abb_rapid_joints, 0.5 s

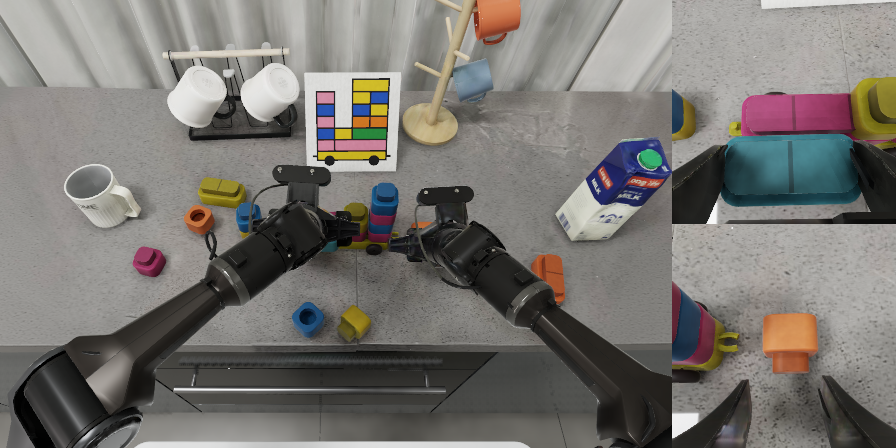R joints 26 89 -66 -24 43 42, 370 -163 75, 57 0 -82, 0 -100 0, 44. L joints -47 102 -91 28 56 -53, 378 38 108, 59 -3 -81, -3 -100 2, 70. Camera -3 5 697, 55 -1 -84, 0 -100 1
T_ROB_R: MoveAbsJ [26.3,88.8,-66.0,-23.6,42.6,42.5], vmax, fine, tool0;
T_ROB_R: g_MoveTo 44.3;
T_ROB_L: MoveAbsJ [-47.0,101.8,-91.1,27.6,56.5,-52.7], vmax, fine, tool0;
T_ROB_L: g_MoveTo 70.3;

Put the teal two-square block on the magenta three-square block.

T_ROB_R: g_MoveTo 44.9;
T_ROB_L: MoveAbsJ [-47.0,100.6,-91.5,31.9,56.1,-53.5], vmax, fine, tool0;
T_ROB_L: g_MoveTo 29.2;
